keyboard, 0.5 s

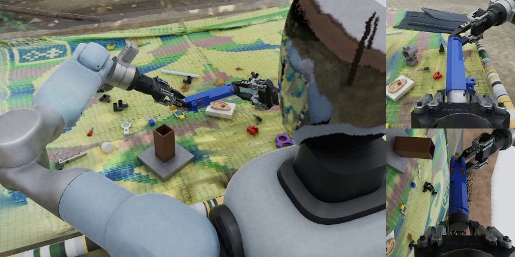R 126 629 897, -83 16 54, -19 -98 0, 36. L -22 650 858, 79 58 19, 26 -4 -97, 36. Camera 883, 0 66 75, 100 0 0

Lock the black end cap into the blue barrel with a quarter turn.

R> a1 s1 k7 e1 l2 x36 L> x36
